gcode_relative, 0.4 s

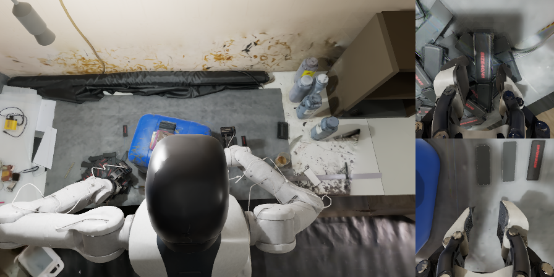R 355 -175 94, 37 3 -93, 7 -100 0, 33. L 220 367 18, 24 -15 -96, -67 -74 -5, 34. Camera 11 -43 1351, 31 -2 -95, -3 -100 1

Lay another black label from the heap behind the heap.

T1 G91 G1 X-0.1 Y0.7 Z0.4 A0.1 B-0.1 C0.1 S34.1
T2 G91 G1 X0.4 Y0.1 Z1.0 A0.0 B-0.2 C0.0 S11.0
